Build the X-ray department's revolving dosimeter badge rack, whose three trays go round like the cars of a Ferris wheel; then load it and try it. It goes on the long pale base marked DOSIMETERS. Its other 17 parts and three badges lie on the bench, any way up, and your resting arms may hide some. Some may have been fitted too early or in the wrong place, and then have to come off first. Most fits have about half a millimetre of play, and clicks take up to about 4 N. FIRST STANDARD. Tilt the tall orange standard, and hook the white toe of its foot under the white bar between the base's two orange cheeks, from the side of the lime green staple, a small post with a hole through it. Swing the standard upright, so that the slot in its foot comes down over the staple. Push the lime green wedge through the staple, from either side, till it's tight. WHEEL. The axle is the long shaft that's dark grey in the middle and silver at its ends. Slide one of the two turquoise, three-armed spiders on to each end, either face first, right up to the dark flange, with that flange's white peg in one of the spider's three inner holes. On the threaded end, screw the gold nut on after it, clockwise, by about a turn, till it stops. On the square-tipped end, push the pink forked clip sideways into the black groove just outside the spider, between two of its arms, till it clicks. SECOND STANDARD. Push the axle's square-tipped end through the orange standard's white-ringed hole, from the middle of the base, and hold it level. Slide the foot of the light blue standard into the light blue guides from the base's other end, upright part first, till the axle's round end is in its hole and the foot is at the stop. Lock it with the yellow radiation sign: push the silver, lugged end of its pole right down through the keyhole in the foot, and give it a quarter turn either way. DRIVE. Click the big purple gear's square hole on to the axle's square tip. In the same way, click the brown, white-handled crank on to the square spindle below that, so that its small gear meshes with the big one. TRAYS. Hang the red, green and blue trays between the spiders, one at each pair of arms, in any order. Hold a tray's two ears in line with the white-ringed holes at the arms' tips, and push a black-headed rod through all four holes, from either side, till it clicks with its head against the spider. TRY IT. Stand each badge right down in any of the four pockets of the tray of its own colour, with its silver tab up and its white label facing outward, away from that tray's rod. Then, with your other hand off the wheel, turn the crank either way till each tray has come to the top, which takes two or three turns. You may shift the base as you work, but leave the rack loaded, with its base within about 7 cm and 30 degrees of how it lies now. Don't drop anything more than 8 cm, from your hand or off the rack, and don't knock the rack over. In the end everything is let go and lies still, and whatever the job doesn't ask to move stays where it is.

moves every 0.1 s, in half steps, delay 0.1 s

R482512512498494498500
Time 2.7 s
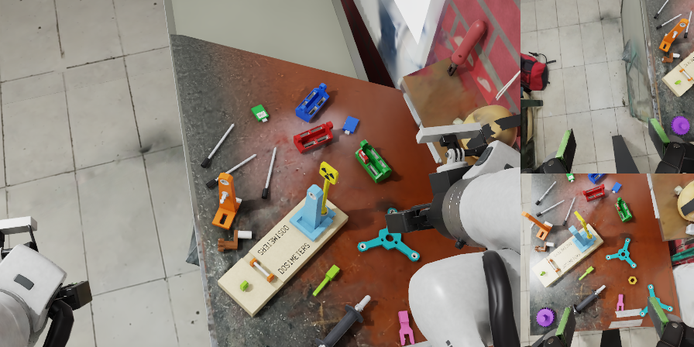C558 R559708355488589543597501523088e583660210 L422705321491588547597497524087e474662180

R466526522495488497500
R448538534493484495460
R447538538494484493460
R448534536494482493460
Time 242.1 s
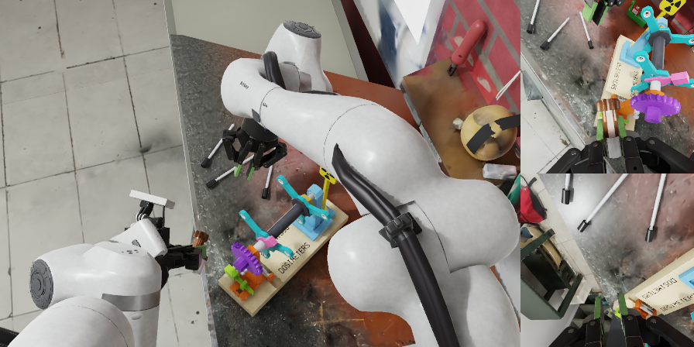C558 R490772411472593476596526490022e543662323 L470761362552573544585462463017e454636250

R530546543512508479500 L509524474506516517490
R531544547512510479500 L511524475506516517490
R532546544512508479500 L511526473504516518490
R531548547512508479500 L509526474504516518490
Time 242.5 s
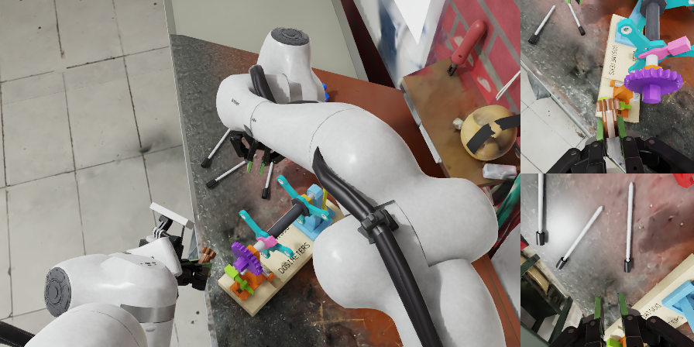C558 R496781420485598484598513486022e539668325 L472767357548578541584474452017e455636250

R533548548516508480500 L511526473504516520490
R532542542515508482500 L511526473506516517490
R524534536511506485500 L512530471506518519490
R521526530508504488500 L512534469507520521490
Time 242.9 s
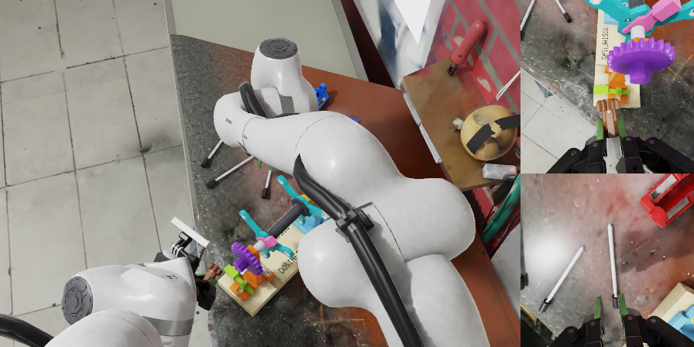C558 R502790428496600494598502481022e535673328 L474772351542582538579487440017e457636250

R513516522507502492500 L509526477503514516490
R506506509 L517518492503510512490
L516514501503510512490
R504498499 L520518500503510512490
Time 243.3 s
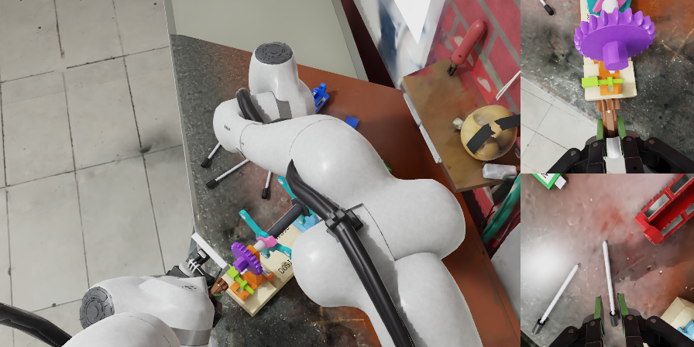C558 R503792431499600496598500480022e534676329 L477777347537586536574497433017e459636252

R504500499 L513510501502506508490
L506502509
L509500512
L513500514
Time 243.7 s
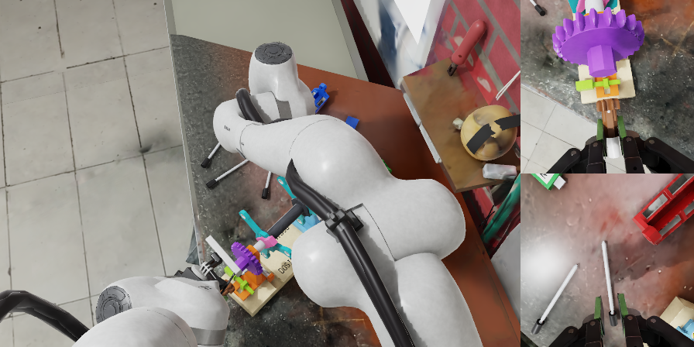C558 R503792431499600497598500480022e534676329 L479778348535586536572500430017e460637254

L511502512
L511500514
L511500512
L506500507
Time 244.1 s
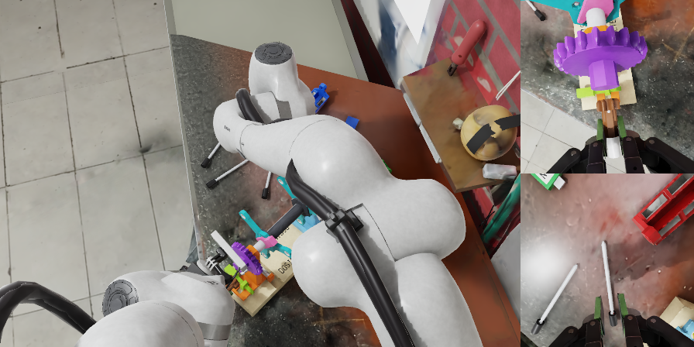C558 R503792431500600497598500480022e534676329 L481778350535586536572500430017e461637256

hold
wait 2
L505500503
L508500507502498498490
L510498510
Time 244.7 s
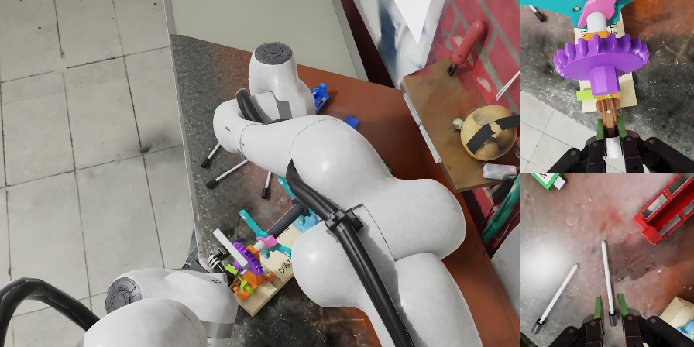C558 R503792431500600497598500480022e534676329 L482778351535586536572499431017e461637257

L510500510
L510500510
L508502510
L508500510
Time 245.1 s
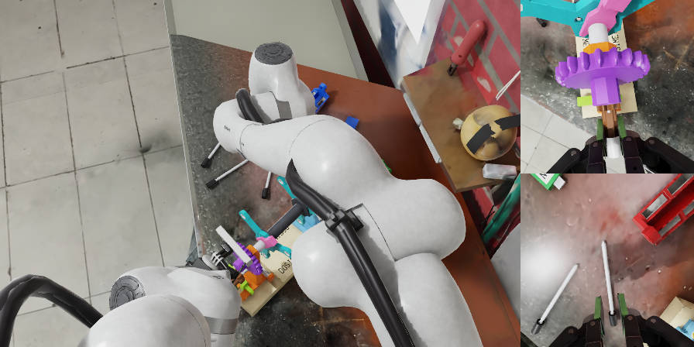C558 R503792431500600497598500480022e534676329 L483778353536586537572499431017e462638258

L510500510
L510500508
L510500510
L511500512
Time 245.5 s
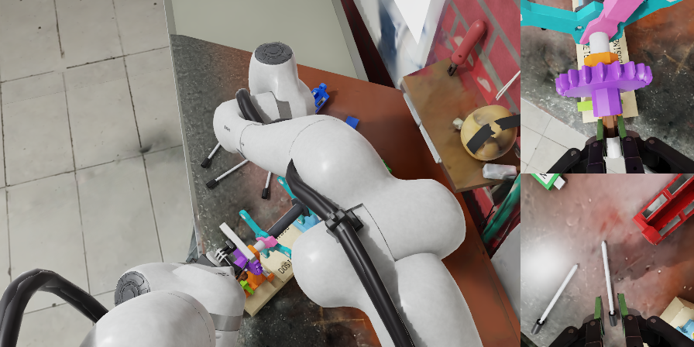C558 R503792431500600497598500480022e534676329 L485778354536586537573499431017e463638259

L511500512
L510500510
L508500510
L510500510
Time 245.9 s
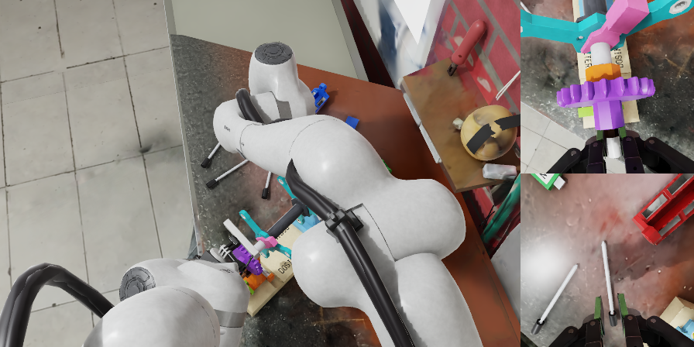C558 R503792431500600497598500480022e534676329 L486778356536586537573499431017e463638261

L511500512
L508500507
L505500505
L505500505
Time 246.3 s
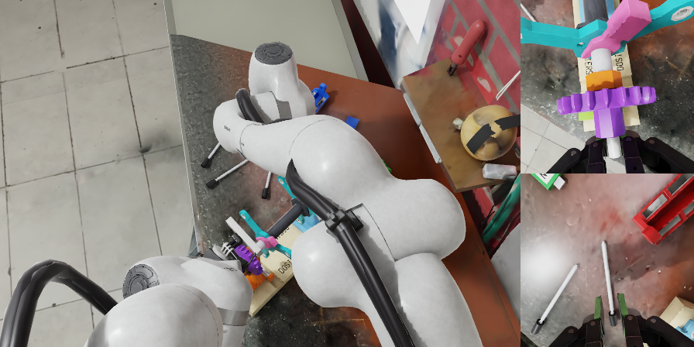C558 R503792431500600497598500480022e534676329 L487778356535586537573500431017e464639261

L505500505
L505500505
L505500505
L505500505
L505500505
R500514500 L505500505
R502528498 L505500505
R500528500 L505500505
R500522502 L505500505
R498514502 L505500505
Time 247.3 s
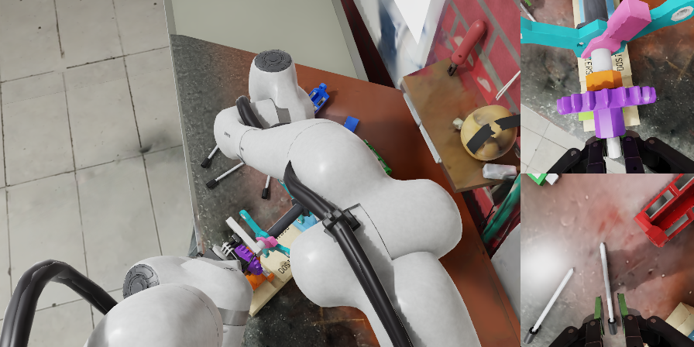C558 R503797430500600497598499480022e534678330 L487778356535586537573500431017e464639261

R498518502 L505500505
R498520502 L505500505
R497512503 L505500505
R498510502 L505500505
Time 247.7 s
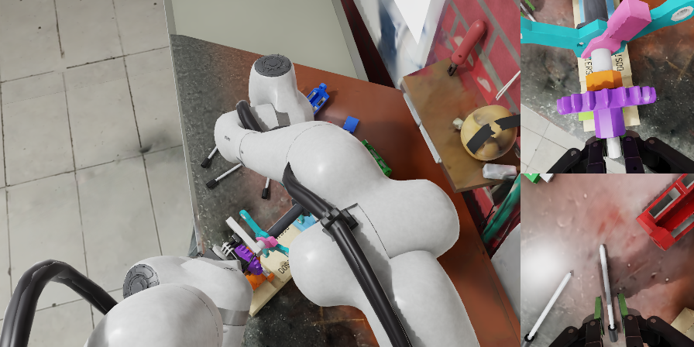C558 R504800430500600497598499480022e533679330 L487778356535586537573500431017e464639261

R498512502 L505500505
R498518502 L505500505
R497512503 L505500505
R497504503 L505500505
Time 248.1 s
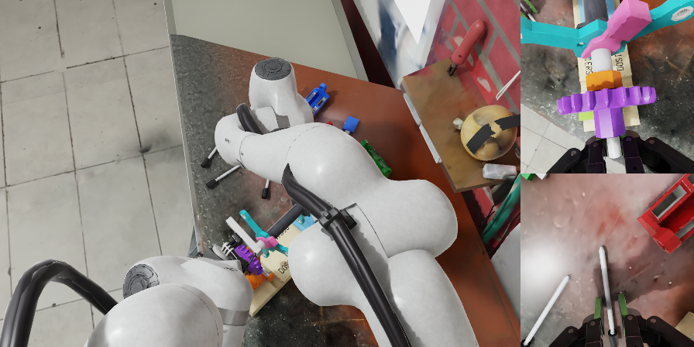C558 R503802430500600497598499480022e533680331 L487778356535586537573500431017e464639261

R498498502500502502478 L505500505
R500500500498502502478 L505500505
R500500500498500500481 L505500505
R500500500500500500491 L505500505
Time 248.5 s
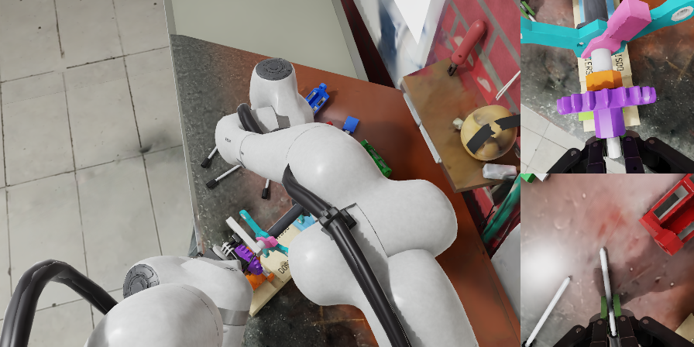C558 R503802430499600496598500480006e533680331 L487778356535586537573500431017e464639261

R498500500500500500495 L505500505
R500502500500500500495 L505500505
R500502500500500500495 L505500505
L505500505
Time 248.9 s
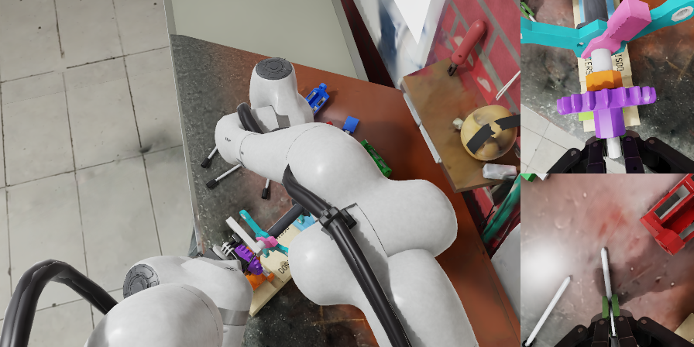C558 R503802430499600496598500480006e533680331 L487778357535586537573500431017e464639261

L505500505
L505500505
L505500505
L505500505
L503500503
L500500502
L500500500500500500514
L500500500500500500512
L500500500500500500512
L500500500500500500505
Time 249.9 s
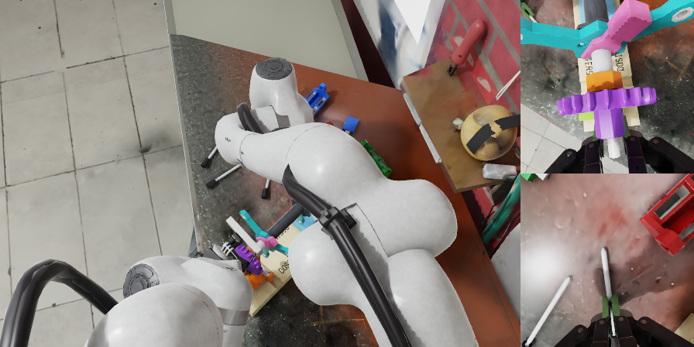C558 R503802430499600496598500480006e533680331 L487778357535586537573500431029e463638260

L489488488
L476474476
R500476500 L464460465499498496500
R498452498 L461456461496498493500
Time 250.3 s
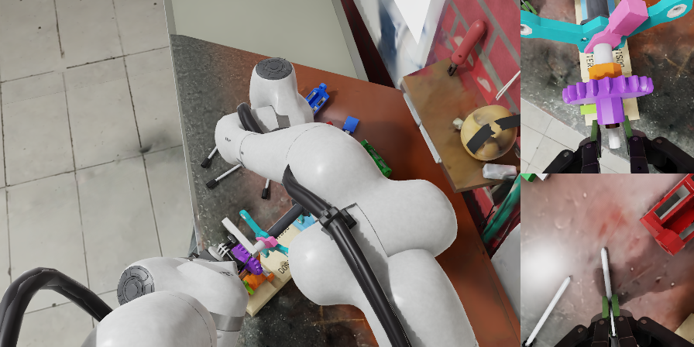C558 R503802431499600497598500480006e533679330 L483774353536586537573499432029e461637256

R486434481500506502495 L461464482490498484500
R473436463502510502495 L465470499486498474500
R481466467502506502495 L477484507492498481500
R477470468502506502495 L481486506493498485500
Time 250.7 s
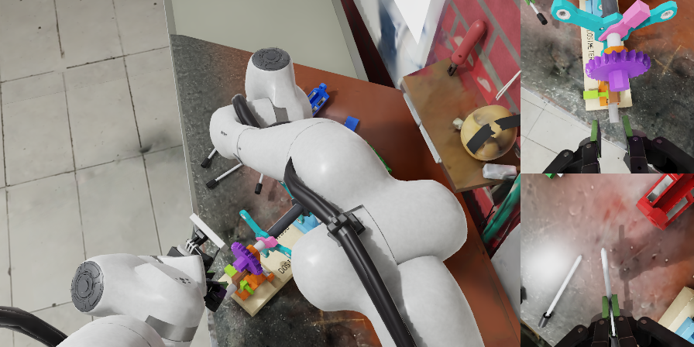C558 R498791426497600498597502475006e534672325 L476767352546582533574485434029e456635247

R476464464503510503495 L488486503491498486500
R459448454505512505495 L473478508489498480500
R473462463503508503495 L479486507495498485500
R481470469502508502495 L487490505493498487500
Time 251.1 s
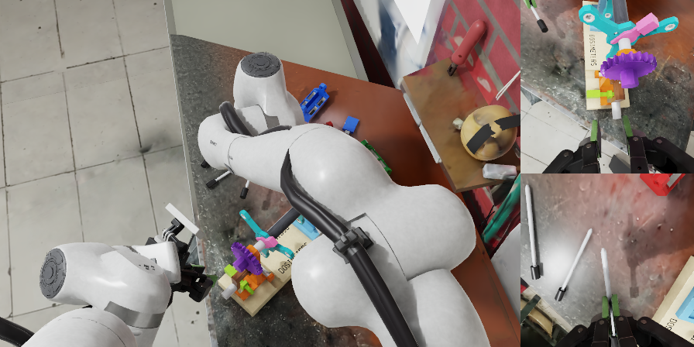C558 R492783419495600501595505469006e533664319 L472764353555578529573473437029e454636248

R476466466503510503495 L485488505492498483500
R456450450505512505495 L473480508491498479500
R473464461503508503495 L480486504493498485500
R485470468502508502495 L487488505493498487500
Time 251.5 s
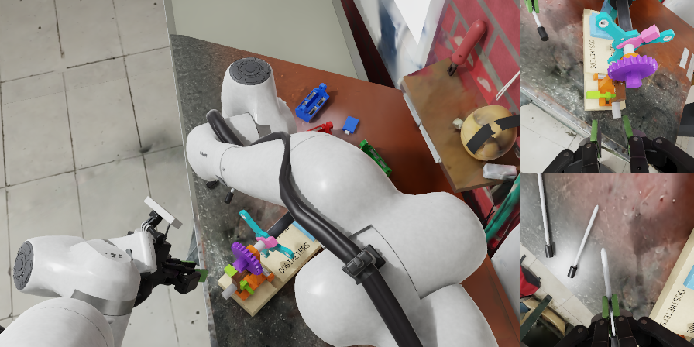C558 R485776412492600504592509462006e534658312 L469762354563573526570461440029e452636251

R480464465503510503495 L485484507492496483500
R464446446505512505495 L473480508491496477500
R479462460502508502495 L480486504493500485500
R488470466502508502495 L485486505493500487500
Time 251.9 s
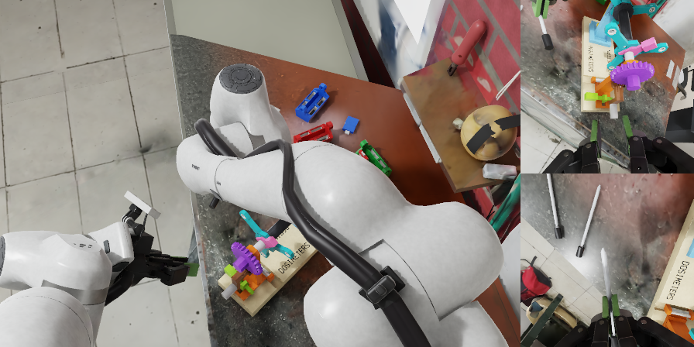C558 R480769405489599506589513456006e536652305 L465758355571567524566450444029e451637255

R484464465505510503495 L483482508490498484500
R472448445505510505495 L473478508491496479500
R484462456502508502495 L481488506493498487500
R488470466502508502495 L487488505493498487500
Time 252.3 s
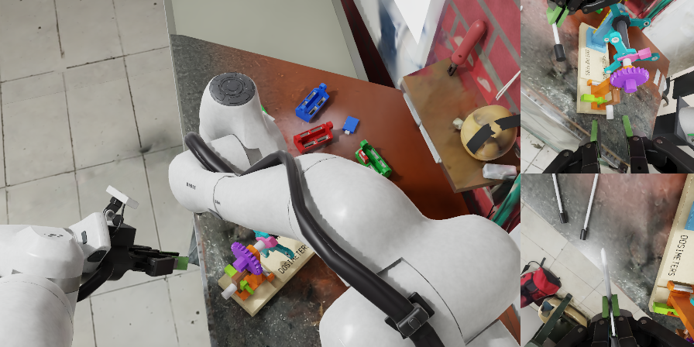C558 R475762398487599509586516451006e538648299 L462756357577560522562440449029e449638259

R484464463504510501495 L485482505492498481500
R471448443505512503495 L473478508491496477500
R487462458502508502495 L481486506495498485500
R502484463502508502495 L489486506495498489500
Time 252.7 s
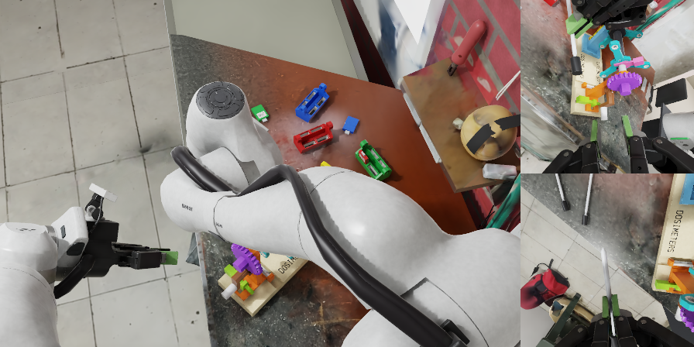C558 R470754389485598513581519445006e543643292 L457752358583552520554430454029e447640265

R508494459505508503495 L489484506495498487500
R503486448505508503495 L481486506495498487500
R505486456503506503495 L485490507495498489500
R506492472502506502495 L493490506496498491500
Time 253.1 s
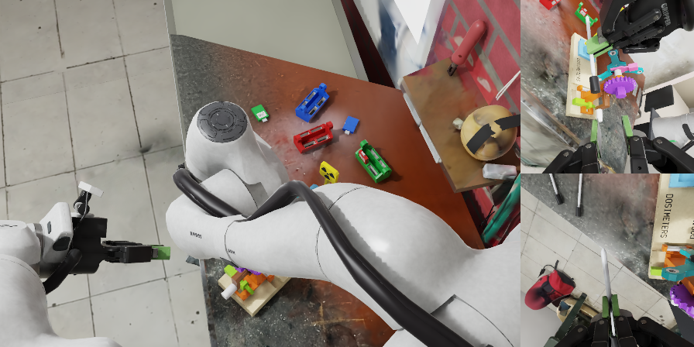C558 R471752382484598515577522441006e548640287 L455750359587546519549424458029e445641268

R502496481 L497492503499500494500
R504496481 L494494501499500496500
R507496484 L494494501499500496500
R508498480502502500495 L494494501499498494500
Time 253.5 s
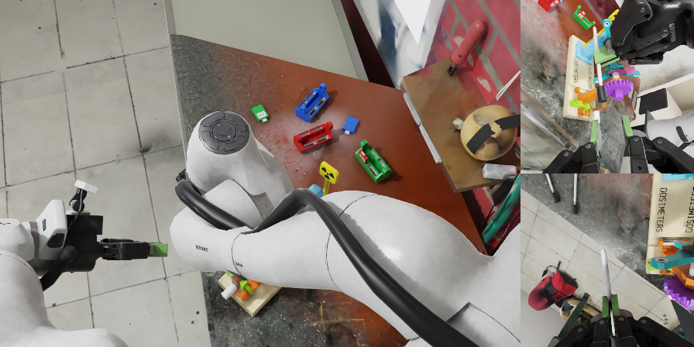C558 R471753379484597516576523439006e550639285 L454749359588543519547422459029e445642270

R504498481 L492494502
R504498481502504502495 L495494503499498496500
R506498482 L495492503499500494500
R507498486 L496494501
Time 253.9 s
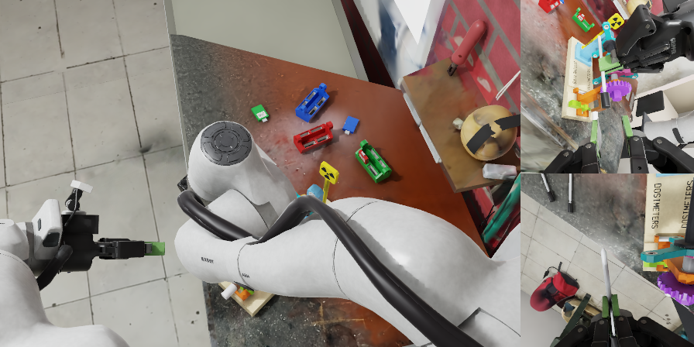C558 R472753376483597518574524438006e552638284 L453748360589541519545420461029e444643271

R504498491
R502498498
R502498498
R502498498
R502498498
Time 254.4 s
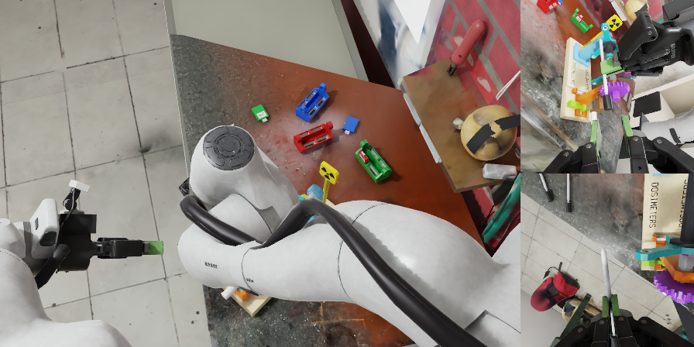C558 R472753375483597518574524438006e553638283 L453748360590540519544419461029e444643272

R502498498
hold
hold
hold
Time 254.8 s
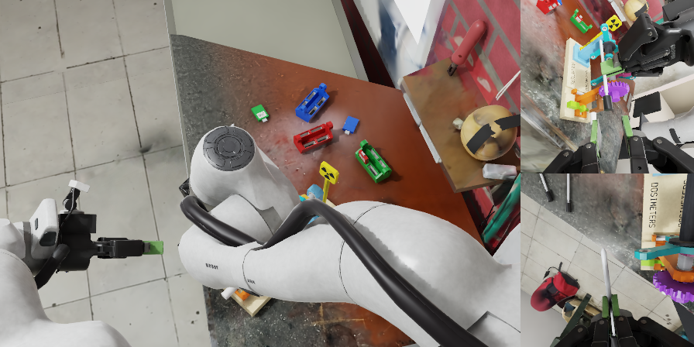C558 R472752375483597518574524438006e553638283 L453748360590540519544419461029e444643272

hold
L516508507
L529514510
L525516511
L516514509502500500500
L511510506
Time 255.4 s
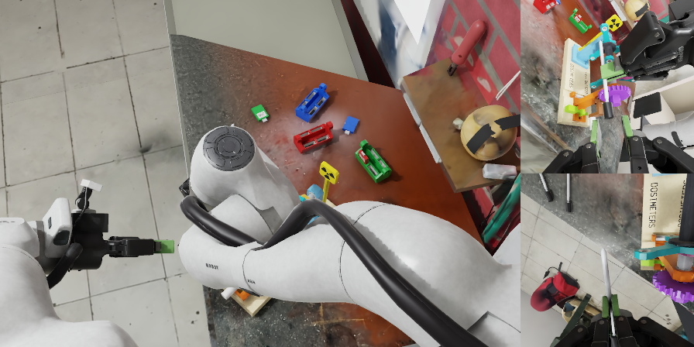C558 R472752375483597518574524438006e553638283 L457750361590539519544420460029e445643272

L518510506
L518510506
L510508506
L509508504
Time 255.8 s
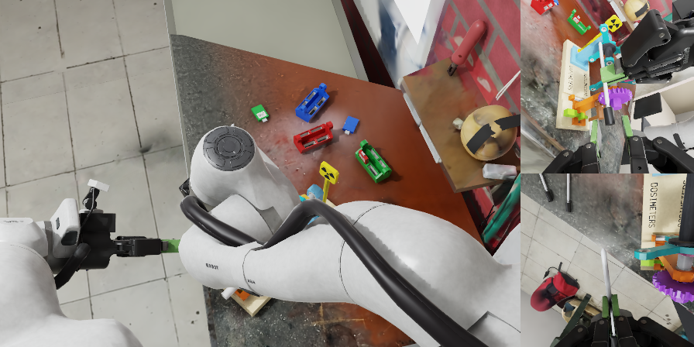C558 R472752375483597518574524438006e553638283 L461751362590539519543419460029e446644273

L509508504
L513508505
L509508504
L505506503
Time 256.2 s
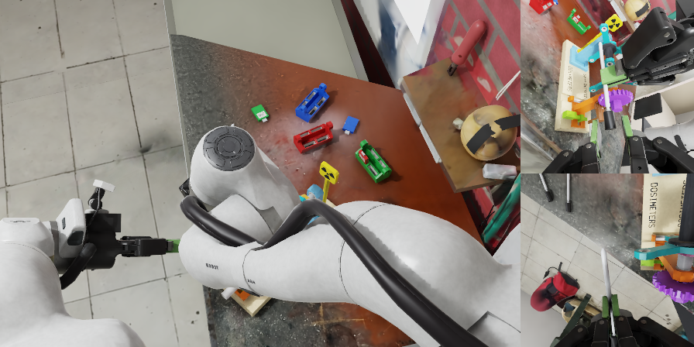C558 R473752375483597518574524438006e553638283 L463752362590539519543419460029e446644273

L500504502
L500502502500500500470
L500502502500500500470
L500502502500500500473
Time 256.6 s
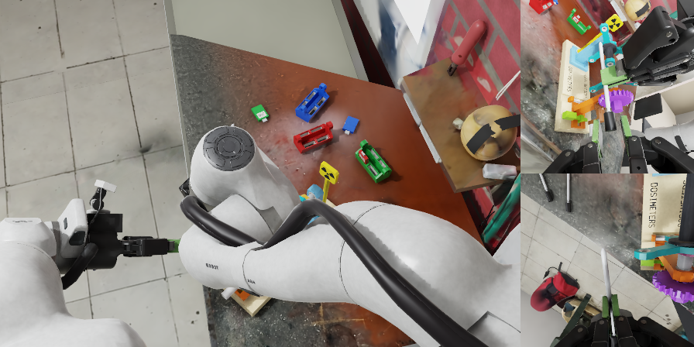C558 R473752375483597518574524438006e553638283 L463752362590539519543419460017e446644274

L498502502500500500483
L498502502500500500486
L498502500500500500486
L498502500500500500486
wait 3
R500498500500500500514
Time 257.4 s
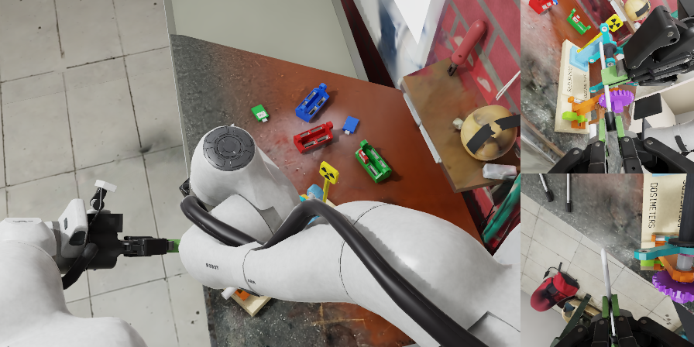C558 R473752375483597518574524438006e553638283 L463752363590539519543419460013e446644274

R500498500500500500510
R500498500500500500509
L504494499
R505480497 L504494499
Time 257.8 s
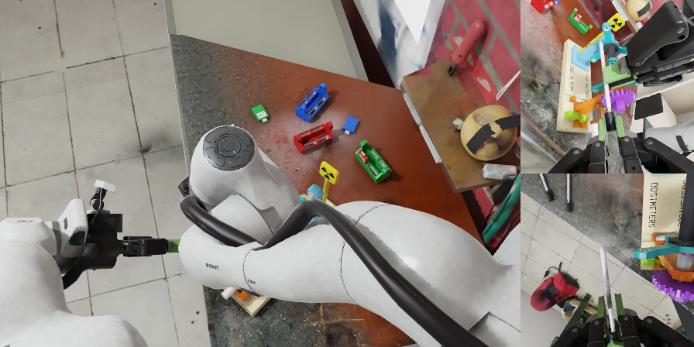C558 R472752375483597518575524438015e554638283 L463753363590539519544419460013e446644274

R508458492 L502496498
R518438498
R524440507498502498500
R532460534497506497500
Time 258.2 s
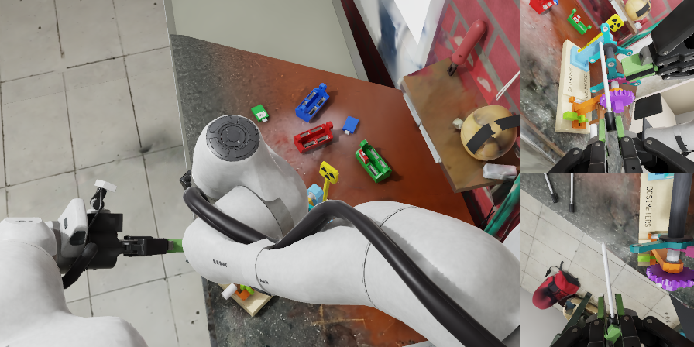C558 R475742374483597518574524437015e558637280 L463752363590539519543419460013e446644274

R538476551497506497500
R534488552498506498500
R531490550496506499500
R529486551496506499500
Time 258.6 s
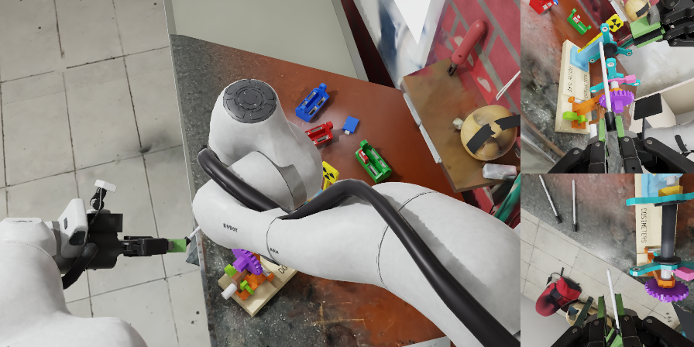C558 R483738384486598517571522433015e558637282 L463752363590539519543419460013e446644274

R538484561495506497500
R523490538
R520502537496502499500
R528510545496506499500
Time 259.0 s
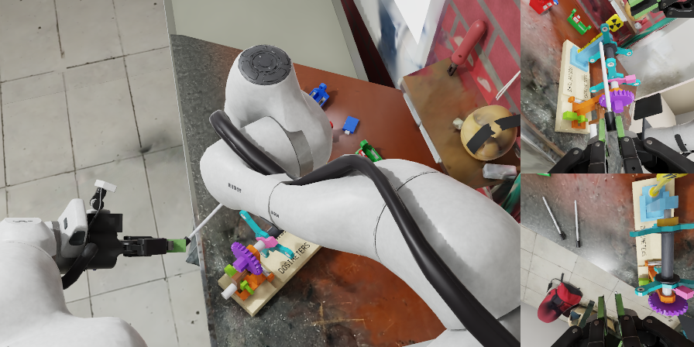C558 R489736393488598515569519430015e556638286 L463752363590539519543419460013e446644274

R543512566496508499500
R521506540
R515514532496502501540
R525526538496504499540
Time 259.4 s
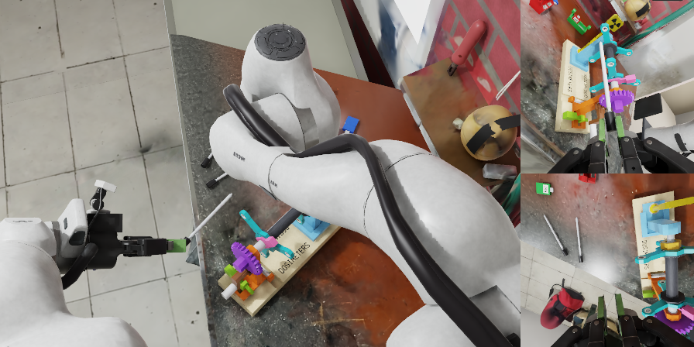C558 R495738402489599513566517427018e552640291 L463752363590539519543419460013e446644274

R540536561496506499540
R519522539498504498533
R513518532498504498524
R523522540498506498515
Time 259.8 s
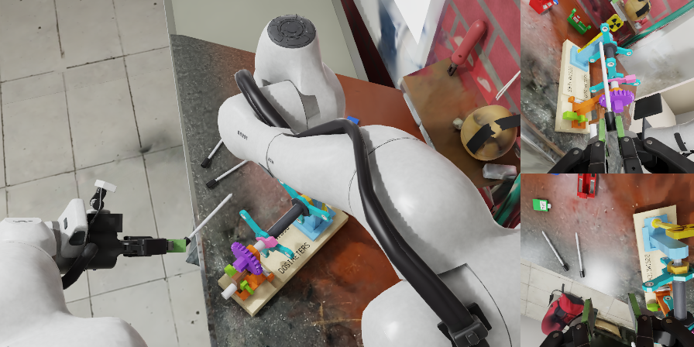C558 R500743410491599511563514424055e548644298 L463752363590539519543419460013e446644274

R541536559496506499505
R523524538
R515518533498504500500
R521522540498506498500
